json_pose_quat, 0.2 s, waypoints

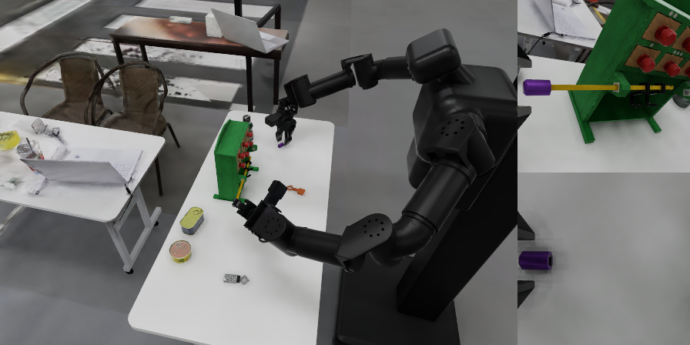R 527 -328 29, 7 11 -99, 86 -52 0, 37. L 577 214 146, 59 -62 -51, -70 -8 -71, 36. Camera 330 950 1042, 17 -70 -69, -97 -24 0
{"right": {"position": [0.527, -0.328, 0.029], "rotation": [0.030, -0.869, -0.490, -0.056], "gripper": 0.037}, "left": {"position": [0.577, 0.214, 0.146], "rotation": [0.040, -0.546, 0.677, -0.492], "gripper": 0.036}}

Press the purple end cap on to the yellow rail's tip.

{"right": {"position": [0.530, -0.325, 0.023], "rotation": [0.027, -0.868, -0.492, -0.056], "gripper": 0.038}, "left": {"rotation": [0.040, -0.547, 0.676, -0.492]}}
